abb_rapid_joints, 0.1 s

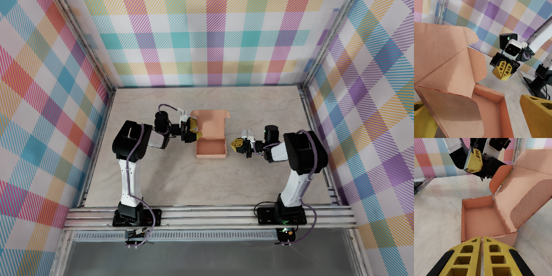R joints 6 106 31 41 -69 -32, 311 -119 79, 20 96 -20, 98 -21 -2, 0. L joints -15 125 56 60 73 -18, 382 39 111, 4 -100 -6, -89 -6 45, 89. Camera -162 0 963, 50 0 -86, -1 -100 -1
T_ROB_R: MoveAbsJ [5.5,106.5,31.3,41.2,-69.5,-31.5], vmax, fine, tool0;
T_ROB_R: g_MoveTo 0.0;
T_ROB_L: MoveAbsJ [-14.8,124.8,55.6,60.3,72.7,-18.2], vmax, fine, tool0;
T_ROB_L: g_MoveTo 88.8;

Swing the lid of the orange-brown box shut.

T_ROB_R: MoveAbsJ [7.8,110.1,30.5,50.6,-69.6,-26.9], vmax, fine, tool0;
T_ROB_L: g_MoveTo 89.5;
